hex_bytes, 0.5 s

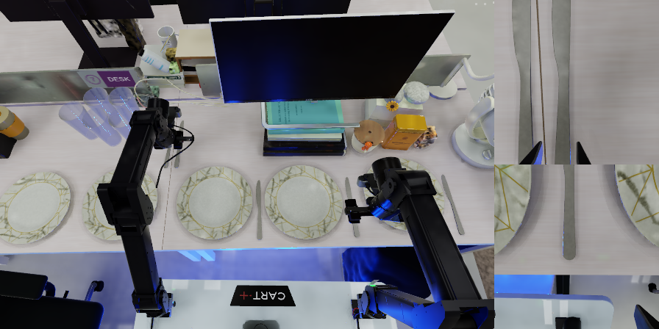R 309 800 213, 0 100 -1, 100 0 2, 86. L -291 862 495, 0 97 25, 100 0 -2, 24. Camera 927, -4 90 43, 100 4 0

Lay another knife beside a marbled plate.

8008008008008008000097FE7F19047FE807803B62
